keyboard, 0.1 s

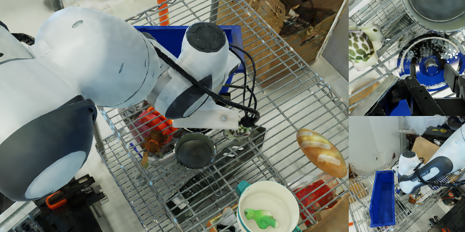R 59 912 544, 0 99 14, -100 0 2, 44. Camera 931, 0 86 51, 100 0 0

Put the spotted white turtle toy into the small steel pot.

> d1 r9 s2 q2 z5
